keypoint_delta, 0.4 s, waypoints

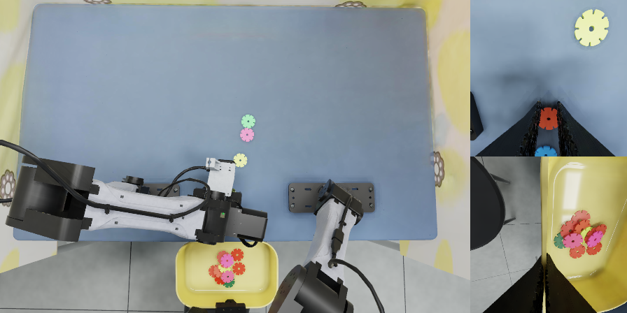R -23 895 -253, -6 95 31, -1 -31 95, 3. L -47 833 6, 1 97 23, 99 1 -10, 23. Camera 847, -1 99 12, 100 1 0

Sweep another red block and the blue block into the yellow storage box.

R500500500500499504500501495 L482500456480504495489500490
